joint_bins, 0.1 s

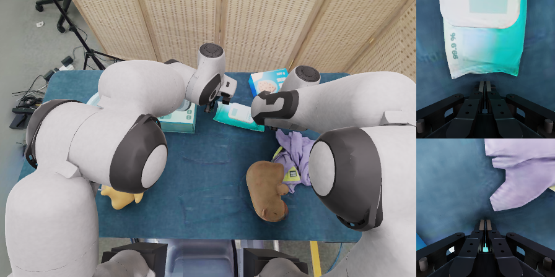R joints 3 30 -3 -124 9 154 52, 559 -246 20, 0 4 -100, -97 24 1, 1. L joints -14 44 -9 -97 7 140 33, 621 2 20, -2 -2 -100, -97 24 1, 1. Camera 155 -3 853, 37 1 -93, 5 -100 0

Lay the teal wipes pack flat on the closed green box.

128 128 128 128 128 128 128 0 128 128 128 128 128 128 128 0
